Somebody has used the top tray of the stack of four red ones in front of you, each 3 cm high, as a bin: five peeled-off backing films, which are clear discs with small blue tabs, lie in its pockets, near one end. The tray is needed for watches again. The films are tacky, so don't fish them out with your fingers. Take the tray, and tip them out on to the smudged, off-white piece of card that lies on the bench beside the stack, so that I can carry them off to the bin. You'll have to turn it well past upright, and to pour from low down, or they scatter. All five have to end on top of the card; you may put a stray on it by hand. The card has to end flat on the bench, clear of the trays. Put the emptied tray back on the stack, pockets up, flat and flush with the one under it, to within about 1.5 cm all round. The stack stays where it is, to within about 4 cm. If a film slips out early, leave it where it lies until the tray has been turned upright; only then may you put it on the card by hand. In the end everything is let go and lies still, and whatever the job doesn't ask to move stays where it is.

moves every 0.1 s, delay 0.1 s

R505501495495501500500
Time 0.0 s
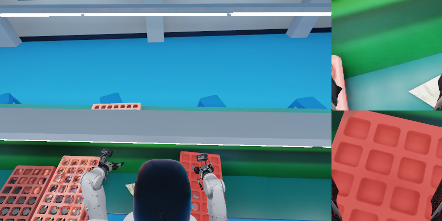C548 R553781374491561579599498513121e561775254 L404774381522558578596503472121e415771264

R511502489490502500500
R517499487487503500500
R519500485485503500500
R519500486484503500500e531492521
R519502486484503500500e588466519
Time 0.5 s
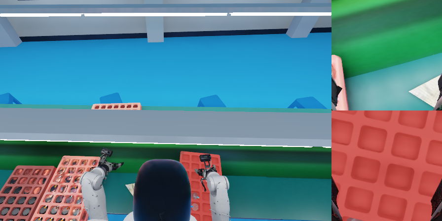C548 R558783366492578562600504509121e570771259 L404774381522558578596503472121e415771264

R521505486484502497500
R529509484482502493500
R526508485482502495500e566440521
R526507487483502496500
R524508488484503497500
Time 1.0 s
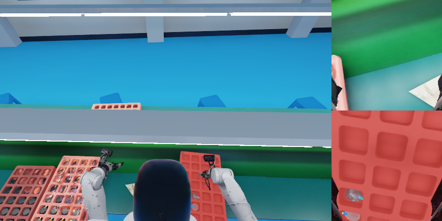C548 R567788357493594532600506503121e604747269 L404774381522558578596503472121e415771264

R521509488483504498500
R520509488483503498500e520456521
R521507489483503497500
R520508491484504497500
R517510492484504499500
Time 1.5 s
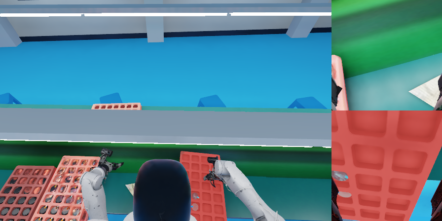C548 R573795349494600501600506496121e612730278 L404774381522558578596503472121e415771264

R515512492485503499500
R514511495487503498500
R510508496490502499500
R505503500495501500500
R504503500496501500500
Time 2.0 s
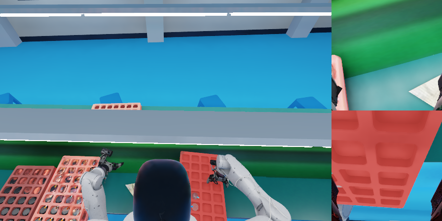C548 R578799346494599484599504491121e612723286 L404774381522558578596503472121e415771264

R503505498495501500500e497492510
R503506497494501499500
R504505499495500499500
R502505498495500500500
R503505498495501500500
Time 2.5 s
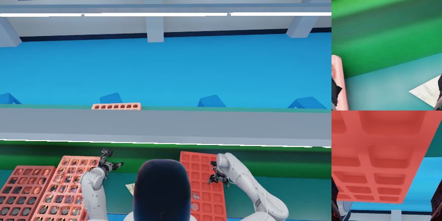C548 R580803344494596474599504489121e611720290 L404774381522558578596503472121e415771264

R502503499496501500500
hold
hold
hold
hold
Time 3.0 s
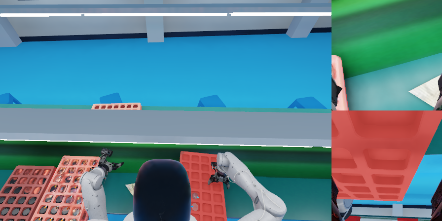C548 R580803344494596471599503488121e610720292 L404774381522558578596503472121e415771264

R499507498
R499513496500500499500
R499515494
R500512496
R500510498e499493505
R500510499e498491506
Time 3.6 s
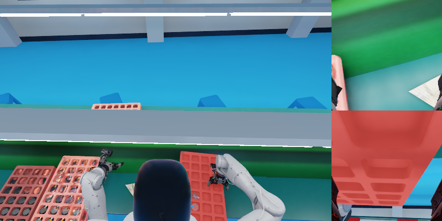C548 R579809342493595471599503488121e610720292 L404774381522558578596503472121e415771264

R503507501
R501507502
R500507501
R500507499
R500504498500500499460e499495503
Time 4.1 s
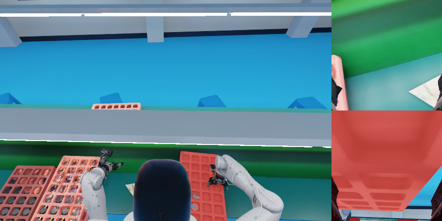C548 R580812343494596471599502488121e609719294 L404774381522558578596503472121e415771264

R500502499500500499460e500494503
R501499501501499499460
R499502500500499500460
R500501500500499500460
R500501500500500500460
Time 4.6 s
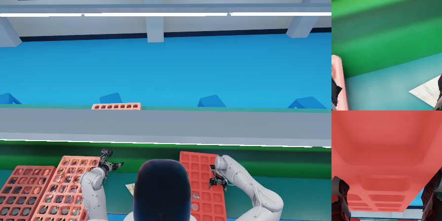C548 R580812342495596471599502488096e609718294 L404774381522558578596503472121e415771264

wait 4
R500496500
R500490500
R500480500
R500472501
R500481502
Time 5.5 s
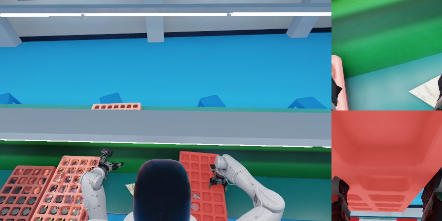C548 R580806342495595471599501489096e610716294 L404774381522558578596503472121e415771264

R500491503e501491500
R501497501e500493501
R500497501
R499498501
R499498501
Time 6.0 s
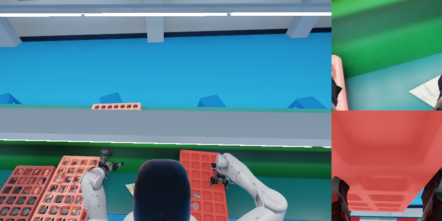C548 R580804342495596471599502489096e610714293 L404774381522558578596503472121e415771264

hold
hold
hold
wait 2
R494494506502498500490
R488489512504497500490
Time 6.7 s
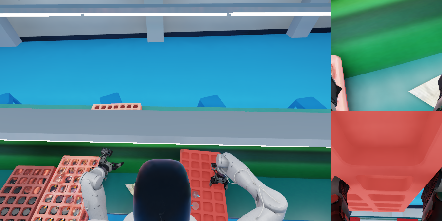C548 R579804343495596472599502489096e610713294 L404774381522558578596503472121e415771264

R474480522508493500490
R465473529511490500490
R464474528511489500490e490484516
R469478524510491500490e490483515
R473480520508492500490
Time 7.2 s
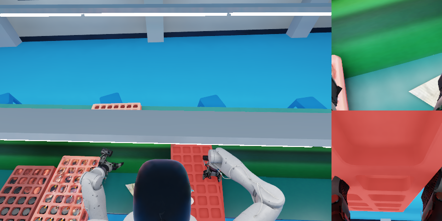C548 R566793355499599486600502502096e607709299 L404774381522558578596503472121e415771264

R472481519508492501490
R470481519509492501490
R470481519509492501490
R469481518509491501490
R469482517509491502490e489486511
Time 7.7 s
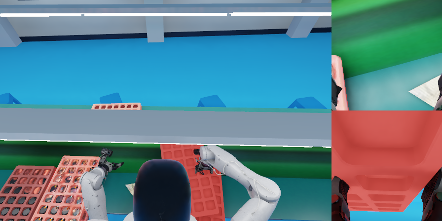C548 R550783364498600501598502517096e602704306 L404774381522558578596503472121e415771264

R469482517509491502490e489485511
R470481516509491501490
R468481515509491502490
R467481515509491503490
R467482514509491503490
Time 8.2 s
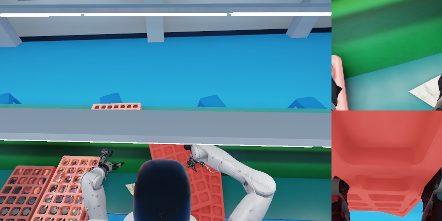C548 R537775371494599514595502530096e598700310 L404774381522558578596503472121e415771264

R466482513509490504490
R466482512509490504490
R467482512509490504490
R466482511509490504490
R467483510509491504490
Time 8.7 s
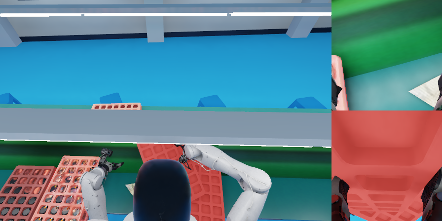C548 R520766378484595527588502547096e593698314 L404774381522558578596503472121e415771264

R467483510509490505490
R466483509509490506490
R469485508508491505490
R468487507508490506490
R466487508508489507490e492511506
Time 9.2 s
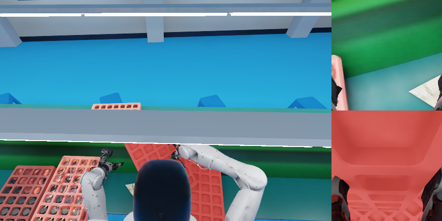C548 R505759382471589536580501560096e590699316 L404774381522558578596503472121e415771264

R472489507507492506490e493512505
R470490506507491507490
R466489507508489508490
R474491505506492506490
R475492505506492507490
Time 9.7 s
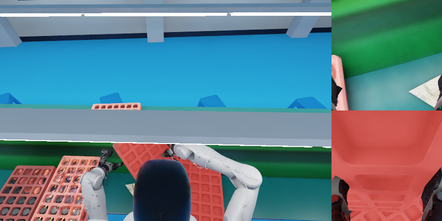C548 R491754386456580541569501573096e587703319 L404774381522558578596503472121e415771264

R469491507508489510490
R464496507509488512490
R465503507508488512490e490524505
R467512506507488512490e489529504
R469516507506488513490
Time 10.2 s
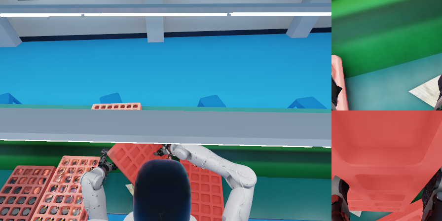C548 R475752390433563540551500586096e583710320 L404774381522558578596503472121e415771264

R476522505506490514490
R482525505506493515490
R491533501506495516490
R496537498506496517490
R509529493505498516490
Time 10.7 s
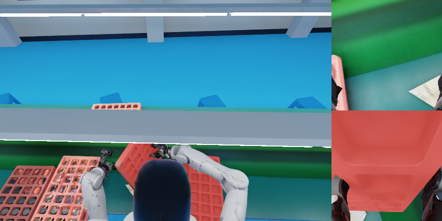C548 R467763392414535537539499592096e582724318 L404774381522558578596503472121e415771264

R519518491505500516490
R525508491505500516490e517526478
R526508489505500516490e515525478
R525507491505501516490
R522509491504500514490
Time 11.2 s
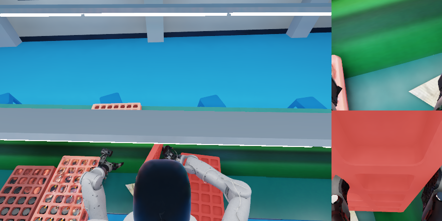C548 R477768387408506539539499592096e586736310 L404774381522558578596503472121e415771264

R520509491504500513490
R519510492504500512490
R518511492504500512490
R517512492504500513490
R516512490504500513490
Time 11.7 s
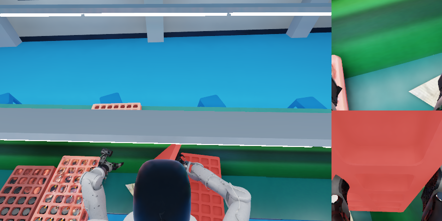C548 R487771384409481538539498592096e586743305 L404774381522558578596503472121e415771264

R515512491504500512490
R514503491504500512490
R513494492503500512490
R512484492504499512490
R513478493504499511490
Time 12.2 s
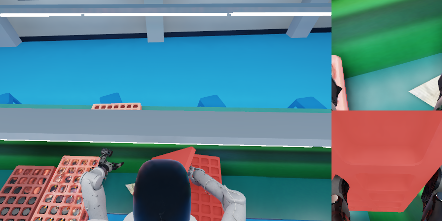C548 R495771380415460535539499592096e582749303 L404774381522558578596503472121e415771264

R507485496502500507490e501505494
R503494498e501505495
hold
R499499498
R500500498
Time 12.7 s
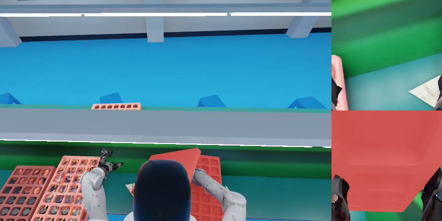C548 R497767379418455535539499592096e583750302 L404774381522558578596503472121e415771264

R500500498
hold
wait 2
R495493501499499496490
R491486502498499493490
R489473506496500488490
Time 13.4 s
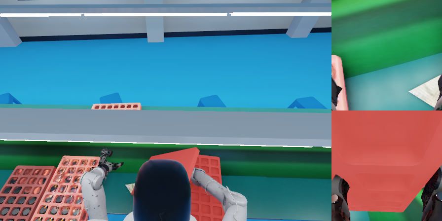C548 R494765379414463536538500592096e587746302 L404774381522558578596503472121e415771264

R486468508494501484490
R486464507495501483490
R486467506495501483490
R486471505494501483490
R486473505494501483490
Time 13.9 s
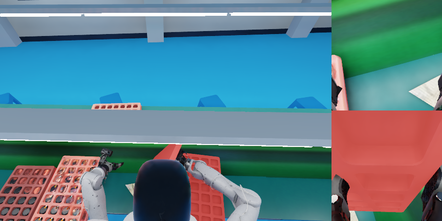C548 R486754382409494540540501592096e596736302 L404774381522558578596503472121e415771264

R488477503495502483490
R490480502495503483490e502484507
R492485500493503484490e500486507
R494486500493504485490
R495490500493505484490
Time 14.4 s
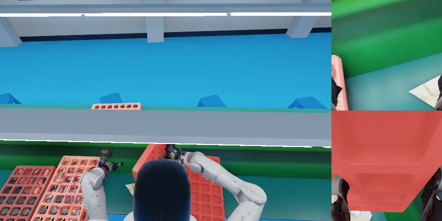C548 R482748383416531544547501589096e596725307 L404774381522558578596503472121e415771264

R495492501493505484490
R495495503493505484490
R496497505492505484490
R499501507492505485490
R502504509492506485490
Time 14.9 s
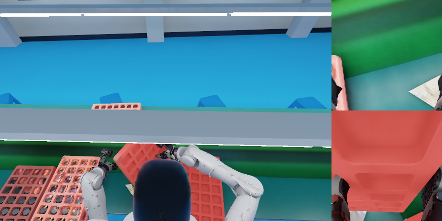C548 R481748384431557544554501584096e591718314 L404774381522558578596503472121e415771264

R507508508491508485490
R511509506490509486490e482491512
R520510502490510487490e490494507
R526511500491511489490
R532510497492512490490
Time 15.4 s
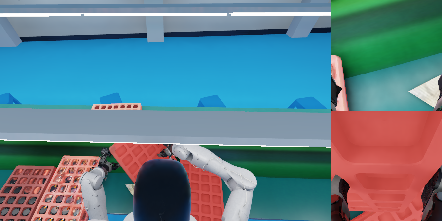C548 R491755385457581540569501572096e586713319 L404774381522558578596503472121e415771264

R535511495492512491490
R529508496494509494490
R529508495494509495490
R533510493493510494490
R534511493494510494490
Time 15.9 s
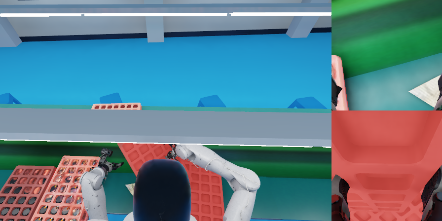C548 R504760382471589536580502561096e589711317 L404774381522558578596503472121e415771264

R534512493493510495490
R535514492492510495490
R534514493492510495490
R534514492492510495490
R534515492492510495490
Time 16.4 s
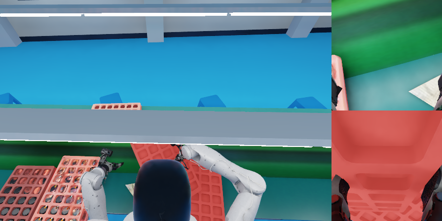C548 R520767377484595527588502547096e594710314 L404774381522558578596503472121e415771264

R536517492492510495490
R523510495495506497490e507489495
R522511493494506498490e508488495
R529512492494508497490
R536516490492510496490
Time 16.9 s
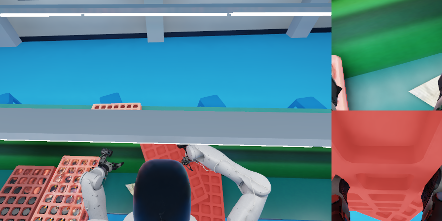C548 R534775372492598516594502534096e598708310 L404774381522558578596503472121e415771264

R524511493494507497490
R523512492494507498490
R528515488493508498490e508493492
R535519485491510497490e510492491
R524510493495506497490
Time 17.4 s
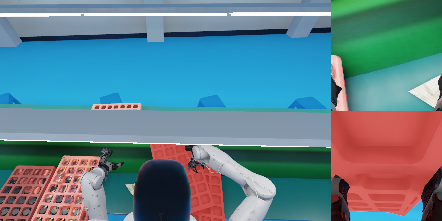C548 R545782366496600506597502523096e601707307 L404774381522558578596503472121e415771264

R522509492495506498490
R526513486493508499490
R533518483491510499490
R523513488494506499490e505495494
R521513488494506499490e504493495
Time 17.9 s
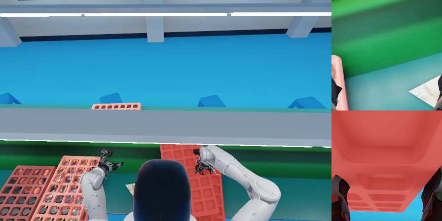C548 R557788360498600495599503511096e605707302 L404774381522558578596503472121e415771264

R525514487493507498490
R531518484492509498490
R520513487495506499490
R519514486494505500490
R522517483493506500490
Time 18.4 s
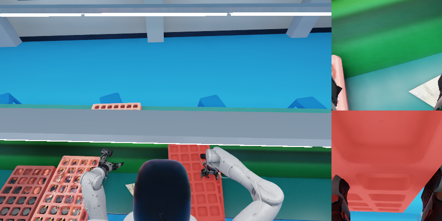C548 R567795354498599485600502501096e607707299 L404774381522558578596503472121e415771264

R528522478492509499490e506500492
R519514484494506500490e503496495
R518511488495505500490
R518512488495506500490
R519515485495506500490
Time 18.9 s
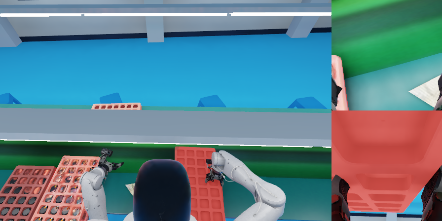C548 R575802347496597477600502492096e609708297 L404774381522558578596503472121e415771264

R515513486495505500490
R512510489496504500490
R508507492497503500490
R504507495e498496503
R502508498e497496505
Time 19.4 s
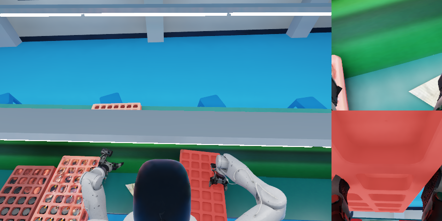C548 R579808342493596472599503486096e609709296 L404774381522558578596503472121e415771264

R503507500
R502506501
R501507499
R501508498
R501506498
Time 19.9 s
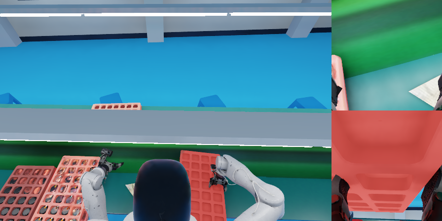C548 R580811342494596473599502486096e609709297 L404774381522558578596503472121e415771264

R501503498
hold
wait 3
R500501499
R500501499500500500526
R500501500500500500526
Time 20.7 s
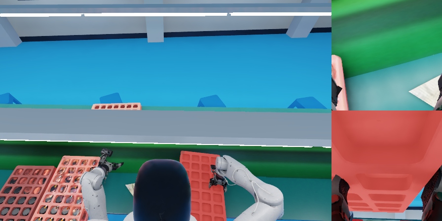C548 R580812342494596472599502486098e608710297 L404774381522558578596503472121e415771264

R500501500500500500522
R501501500500500500505
hold
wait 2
R500491500
R500482500
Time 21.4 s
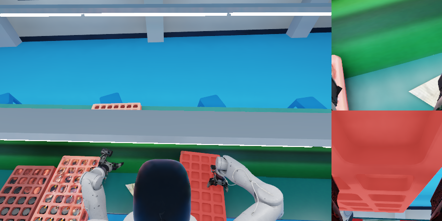C548 R580811342494596472599502486120e609709296 L404774381522558578596503472121e415771264

R500469502503500499500
R501462503506500499500
R502457503510500499500
R504455503512500499500
R502471502508500500500
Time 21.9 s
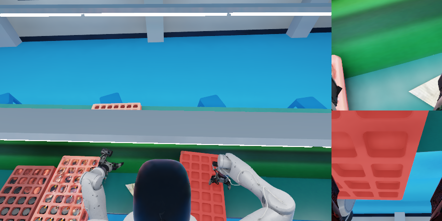C548 R580792342496599484599501487120e613704289 L404774381522558578596503472121e415771264

R501489501503500501500
hold
hold
hold
hold
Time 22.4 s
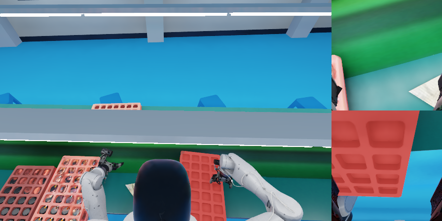C548 R581791342496599485599502487120e615703285 L404774381522558578596503472121e415771264

hold
hold
hold
hold
hold
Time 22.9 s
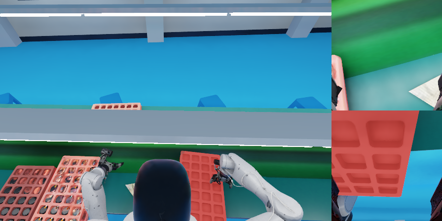C548 R581791342496599485599502487120e615703285 L404774381522558578596503472121e415771264

hold
hold
hold
hold
hold
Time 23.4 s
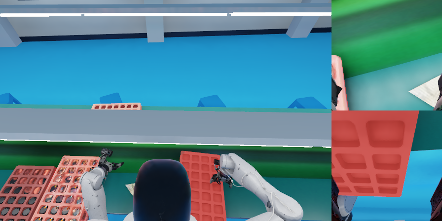C548 R581791342496599485599502487120e615703285 L404774381522558578596503472121e415771264

done
